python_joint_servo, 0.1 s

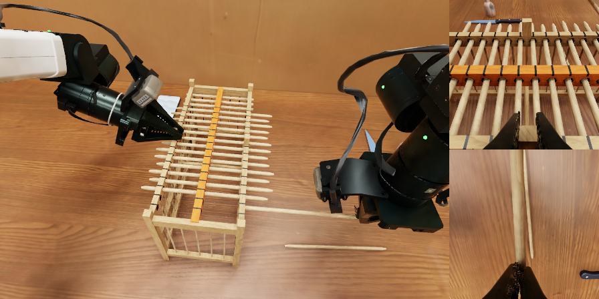R joints 5 74 66 -79 1 -85, 212 -236 177, 6 -1 -100, 100 -2 6, 5. L joints -3 110 83 -62 65 89, 351 80 187, -4 -91 -42, -100 4 0, 12. Camera 23 -31 523, 66 3 -75, 7 -100 2
right.servo_j([0.089, 1.296, 1.154, -1.376, 0.017, -1.476])
right.gripper.move(0.005)
left.servo_j([-0.048, 1.920, 1.453, -1.090, 1.143, 1.555])
left.gripper.move(0.012)

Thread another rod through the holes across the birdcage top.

right.servo_j([0.163, 1.303, 1.160, -1.378, 0.022, -1.397])
right.gripper.move(0.000)
left.servo_j([-0.049, 1.944, 1.464, -1.105, 1.139, 1.567])
left.gripper.move(0.000)
